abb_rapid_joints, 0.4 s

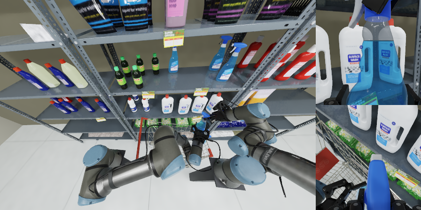R joints -59 -54 -155 -28 99 -13, 324 -313 -134, 39 41 -82, 72 -69 0, 31. L joints -161 -163 -78 56 140 -3, 327 -307 -247, 93 -36 -3, -36 -93 0, 77. Camera -81 -12 479, 65 11 -75, 9 -99 -7
T_ROB_R: MoveAbsJ [-59.0,-54.5,-154.6,-28.5,99.3,-12.8], vmax, fine, tool0;
T_ROB_R: g_MoveTo 31.5;
T_ROB_L: MoveAbsJ [-160.6,-162.6,-78.3,56.4,140.0,-3.3], vmax, fine, tool0;
T_ROB_L: g_MoveTo 76.9;

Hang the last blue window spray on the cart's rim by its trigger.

T_ROB_R: MoveAbsJ [-59.1,-54.8,-154.6,-28.3,99.4,-12.9], vmax, fine, tool0;
T_ROB_R: g_MoveTo 0.0;
T_ROB_L: g_MoveTo 41.9;
